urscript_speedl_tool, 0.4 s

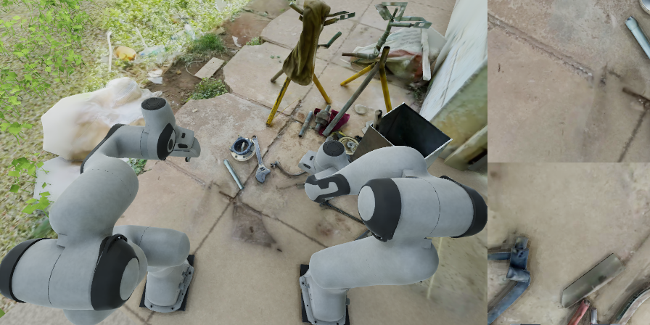R 337 967 558, 11 98 15, -83 0 56, 26. L -247 810 551, 1 100 1, 100 -1 -7, 78. Camera 1134, 1 83 55, 100 -1 0

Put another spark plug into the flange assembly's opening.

speedl(in_tool([0.011, -0.147, 0.013, 0.03, 0.27, 0.23]), a=5) # right
rq_move(172) # right
speedl(in_tool([0.000, 0.000, 0.000, 0.00, 0.00, 0.00]), a=5) # left
rq_move(0) # left
